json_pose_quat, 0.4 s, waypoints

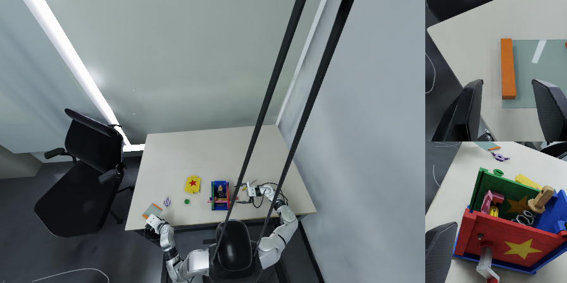R 312 -84 146, 10 95 -29, 94 1 34, 79. L 242 424 51, 50 71 -50, 81 -58 -1, 37. Camera -77 75 1094, 65 -4 -76, -9 -100 -2
{"right": {"position": [0.312, -0.084, 0.146], "rotation": [0.314, -0.490, -0.636, -0.506], "gripper": 0.079}, "left": {"position": [0.242, 0.424, 0.051], "rotation": [0.233, -0.770, -0.394, -0.445], "gripper": 0.037}}

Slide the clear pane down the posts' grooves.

{"right": {"rotation": [0.314, -0.491, -0.636, -0.506]}, "left": {"position": [0.267, 0.459, 0.015], "rotation": [0.229, -0.769, -0.397, -0.445], "gripper": 0.032}}
